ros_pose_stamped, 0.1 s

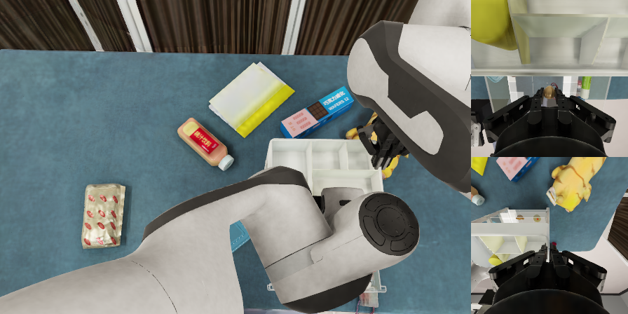R 445 -268 241, -35 -2 -94, 7 -100 0, 5. L 269 -177 152, -1 0 -100, 7 -100 0, 25. Camera 184 -22 852, 37 4 -93, 9 -100 -1
right_pose: {position: {x: 0.4447, y: -0.2680, z: 0.2407}, orientation: {x: 0.983, y: 0.034, z: -0.178, w: 0.004}}
right_gripper: {position: 0.0050}
left_pose: {position: {x: 0.2686, y: -0.1771, z: 0.1521}, orientation: {x: 0.999, y: 0.036, z: -0.004, w: 0.001}}
left_gripper: {position: 0.0250}

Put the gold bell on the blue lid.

right_pose: {position: {x: 0.4447, y: -0.2680, z: 0.2408}, orientation: {x: 0.983, y: 0.035, z: -0.178, w: 0.004}}
right_gripper: {position: 0.0000}
left_pose: {position: {x: 0.2644, y: -0.1687, z: 0.1795}, orientation: {x: 0.999, y: 0.036, z: -0.003, w: 0.014}}
left_gripper: {position: 0.0004}
